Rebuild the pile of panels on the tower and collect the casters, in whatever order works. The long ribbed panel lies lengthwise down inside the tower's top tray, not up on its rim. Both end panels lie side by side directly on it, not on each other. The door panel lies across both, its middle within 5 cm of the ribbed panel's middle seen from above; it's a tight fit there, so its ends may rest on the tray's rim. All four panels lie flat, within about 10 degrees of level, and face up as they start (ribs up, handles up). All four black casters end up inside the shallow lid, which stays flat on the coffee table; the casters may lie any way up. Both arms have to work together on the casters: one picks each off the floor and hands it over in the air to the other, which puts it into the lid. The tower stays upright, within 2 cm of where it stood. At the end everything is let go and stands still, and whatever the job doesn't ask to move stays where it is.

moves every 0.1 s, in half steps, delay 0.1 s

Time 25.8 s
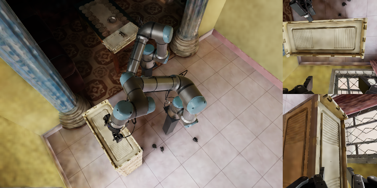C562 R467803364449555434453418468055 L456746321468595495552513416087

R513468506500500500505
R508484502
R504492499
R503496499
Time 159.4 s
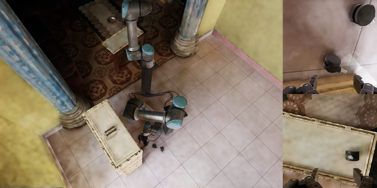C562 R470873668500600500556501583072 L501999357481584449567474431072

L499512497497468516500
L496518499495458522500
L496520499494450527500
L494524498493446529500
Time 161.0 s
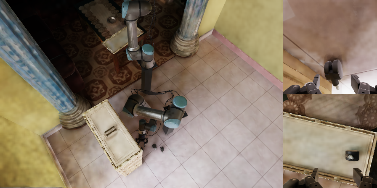C562 R470873668500600499556501583072 L499999356498572430598514512062

L493530487495458522500
L496532480497470516500
L496530478499482510500
L500530473498490506500
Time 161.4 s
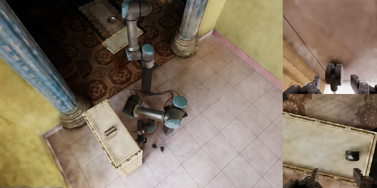C562 R470873668500600499556501583072 L498999354503571430594521525062

L503532471
L501532469
L502534467
L502526473
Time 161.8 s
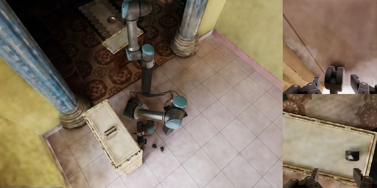C562 R470873668500600499556501583072 L498999351503571429594522527062

L502518482
L501510490501502498460
L502506494501502498460
L501502496501500498460
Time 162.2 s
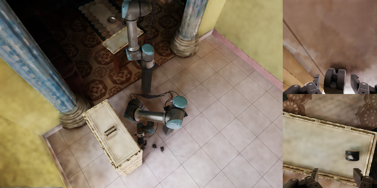C562 R470873668500600499556501583072 L499999349503571429594522527062

hold
L501500498500500500460
L500496500500500500460
L499468502500500500460
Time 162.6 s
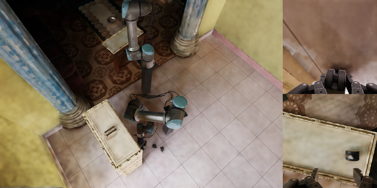C562 R470873668500600499556501583072 L499999349503571429594522527042

L499438502500500500460
L499410502502500501460
L497392501502500501463
L497412501502500501464
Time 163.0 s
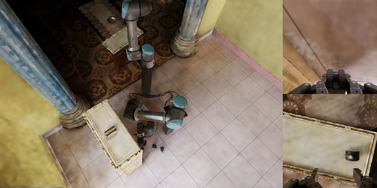C562 R470873668500600499556501583072 L499999349504571429594522527036

L497438501500500500464
L499464502
L499482502
L499490502
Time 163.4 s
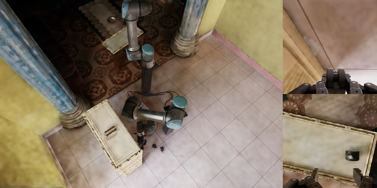C562 R470873668500600499556501583072 L499999349504571429594522527036

L497494501
L497496501
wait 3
L497500503501500503490
L492500512505500506490
L483502526510498514490
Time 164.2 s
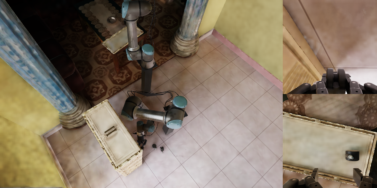C562 R470873668500600499556501583072 L498999350503571430594523527036

L474504544519498521490
L461504565526496529490
L450502585534496538490
L439496607543494545490
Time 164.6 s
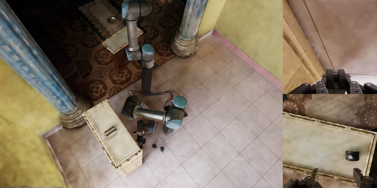C562 R470873668500600499556501583072 L495999355497576435591529530036

L431488627550494549490
L425476646557496553490
L421462664564498556490
L419444680571500556490
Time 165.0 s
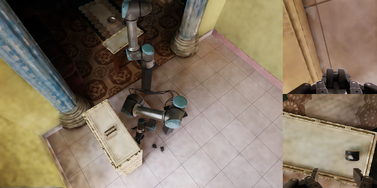C562 R470873668500600499556501583072 L485999373479587455582541541036

L421426693576504557490
L428406702581506555490
L437384709584510553490
L451366711585514550490
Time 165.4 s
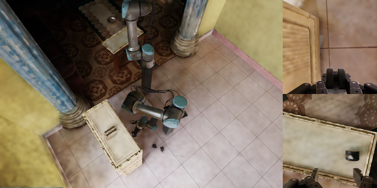C562 R470873668500600499556501583072 L476999397457589485572544553036

L465350707586516548490
L479336701584520545490
L495328689582522540490
L510326675577524537490
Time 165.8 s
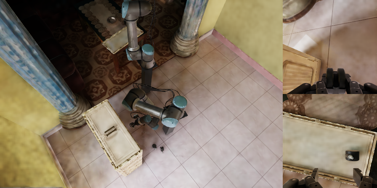C562 R470873668500600499556501583072 L472992418442580515569538562036

L524330656570526532490
L532338638563526528490
L539352617555524524490
L540372594548522519490
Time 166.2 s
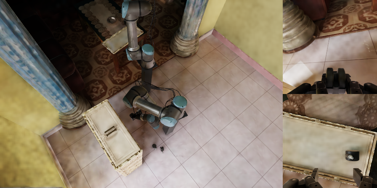C562 R470873668500600499556501583072 L475973437435564542571529564036

L536394574539518516490
L528424551528514511490
L520450531517510507490
L514472517510506503490
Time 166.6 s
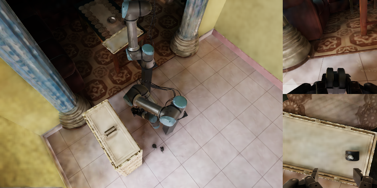C562 R470873668500600499556501583072 L478961445435552556574524563036

L508486509506504502490
L505494504
L501496503
hold
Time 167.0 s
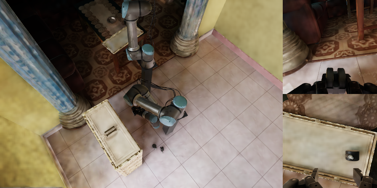C562 R470873668500600499556501583072 L479959447436551558575523562036

hold
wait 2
R483508482496496499500
R440532431484484497500
R384564355464466493500
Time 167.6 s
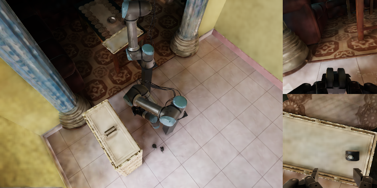C562 R469873667500600499556501583072 L479959447436550558575523563036

R338596261443446488500
R361584287451452489500
R401562333463464491500
R400564284454454486500
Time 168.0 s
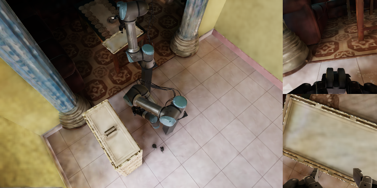C562 R451883642506598479538517591072 L479959447436550558575523563036

R402570216442442478500
R419558250448450479500
R445542307461462484500
R463538277457456478500
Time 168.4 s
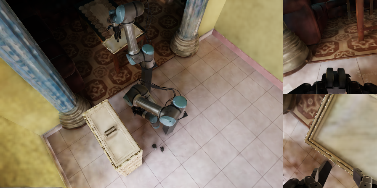C562 R441890613520590462522534592072 L479959447436550558575523562036

R478534248452450472500
R487526286459456477500
R502520287460456473500
R509512331469464478500
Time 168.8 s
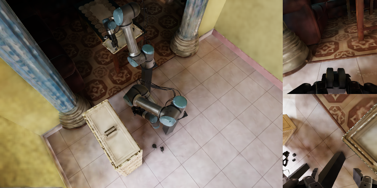C562 R438894587536580453509548587072 L479959447436550558575523562036

R510508380478476483500
R509504423487484489500
R507502458492492493500
R505502478495496496500
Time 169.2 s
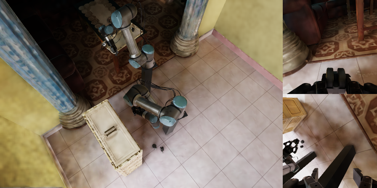C562 R439894576544575450505553585072 L479959447436550558575523562036

R503502490
R502502494
hold
hold
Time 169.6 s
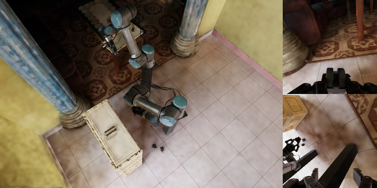C562 R440894575545574450505554584072 L479959447436550558575523562036

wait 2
R493506489497498501500
R476524455488490505500
R455550404473478506500
R433582339455464511500
R426614269438452512500
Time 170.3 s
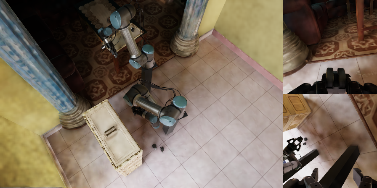C562 R436898568547571447499560580072 L479959447436550558575523562036

R443598300449460509500
R456618252439454508500
R475588312454468507500
R494612257442462505500
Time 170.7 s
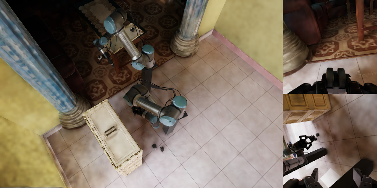C562 R429911541555559441483577561072 L479959447436550558575523562036

R502586312457472503500
R531612254445464502500
R532588311458474501500
R567614259446468498500
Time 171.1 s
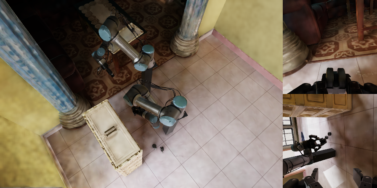C562 R429923515562547438475588541072 L479959447436550558575523562036

R560588315459476498500
R598610275451472495500
R582584331464480495500
R621604301458476493500
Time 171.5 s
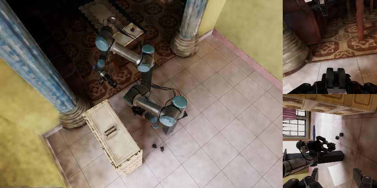C562 R438935490570534437472594520072 L479959447436550558575523562036

R654614295456476493500
R631594336464482493500
R648596343467482492500
R641586370471486493500
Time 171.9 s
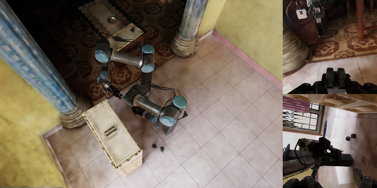C562 R455949465577521439474597500072 L479959447436550558575523562036

R620570399477488493500
R587550431485492495500
R554530460490496497500
R529516480
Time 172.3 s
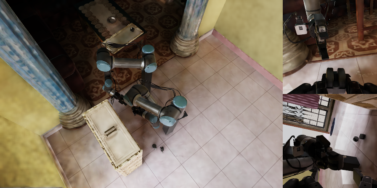C562 R467955456580514441477597492072 L479959447436550558575523562036

R514506490
R506502495
hold
hold
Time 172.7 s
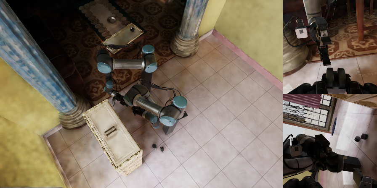C562 R468956455580514441477597491072 L479959447436550558575523562036

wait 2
R528508477
R582520438
R611524420
R599520430
R572514451
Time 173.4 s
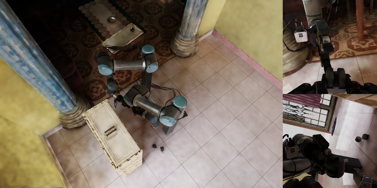C562 R477958448580514441477597491072 L479959447436550558575523562036

R542508473
R521504488
R510502495
R505500497
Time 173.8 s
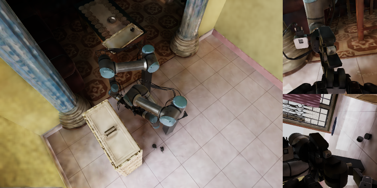C562 R482959445580514441477597491072 L479959447436550558575523562036

hold
hold
hold
hold
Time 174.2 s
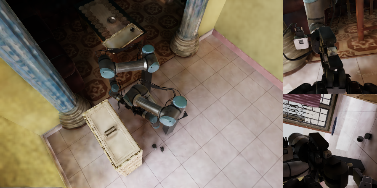C562 R482959444580514441477597491072 L479959447436550558575523562036

R499500502500500500460
R497500501500500500460
R497500501500500500460
hold
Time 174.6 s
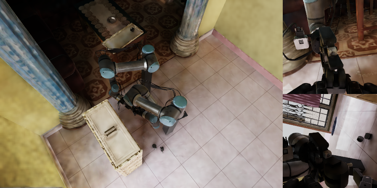C562 R482959444580514441477597491061 L479959447436550558575523562036

R497500501500500500460
R500498500500500500460
R500498500500500500460
R500500500500500500460 L502502501498500499536
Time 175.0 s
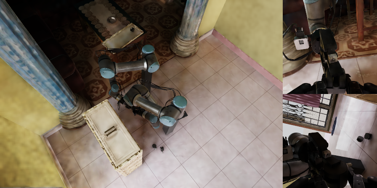C562 R482959444580514441477597491048 L479959447436550558575523563036

L502502501498500499536
L502502501498500499536
L500502500498500499536
L501502498500500500531
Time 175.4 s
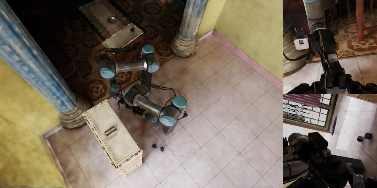C562 R482959445580514441477597491048 L479959447436550558575523562057

L501502498500500500515
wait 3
R488482517
R477464535
R461442557
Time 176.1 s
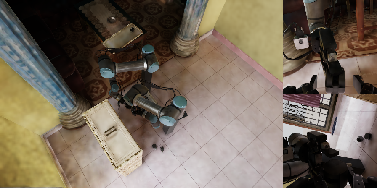C562 R481958446580514441477597491048 L480959447436550558575523562072

R449426574
R433410582501504504490
R421400584500508508490
R404388579500514515490
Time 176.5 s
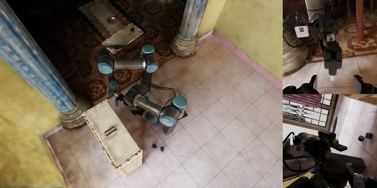C562 R475949454579514440476597492048 L479959446436550558574523562072

R391380575498520518490
R412406554499516516490
R407402555498520518490
R405396556500522521490
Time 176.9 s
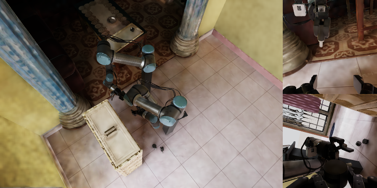C562 R463937462573519435469595493048 L479959446436550558575523562072

R398384564500526525490
R391374573502530528490
R417400558502522521490
R421396565501524523490
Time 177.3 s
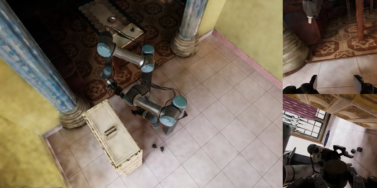C562 R451923469564526427459591497048 L479959446436550558575523562072

R423392570503526524490
R423378585504530528490
R422368595505534531490
R443396576505526525490
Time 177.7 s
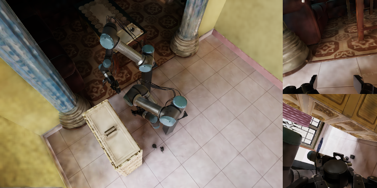C562 R442910478552533421450586503048 L479959446436550558575523562072

R449392583506528527490
R455388589508530528490
R462378601511536533490
R467370613513542538490
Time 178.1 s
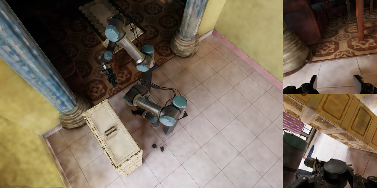C562 R434894490535542416440579514048 L479959446436550558575523562072

R478372617517544539490
R486374619521546540490
R494392607520542536490
R500406594519540533490
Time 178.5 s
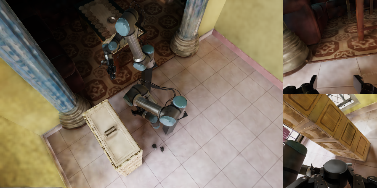C562 R432881502514551415433568529048 L479959446436550558575523562072

R502436566514528523490
R504460541510518516490
R502478521506510508490
R501490511503504503490
